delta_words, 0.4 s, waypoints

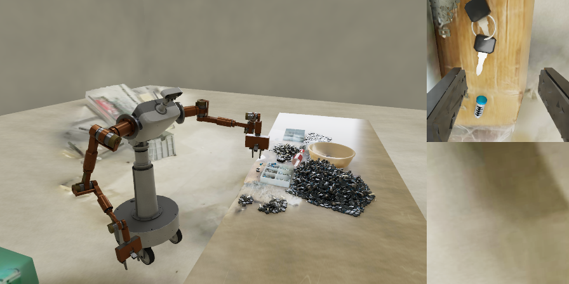R -509 1319 1386, 12 99 -10, -61 -1 -79, 84. L 293 748 1761, 0 100 1, -95 -1 32, 40. Base. Camera 844, 0 34 94, 100 0 0

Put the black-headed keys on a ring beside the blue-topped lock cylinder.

R tipaway 0 L left 1 up 2 tipaway 0 close 1 B500500500
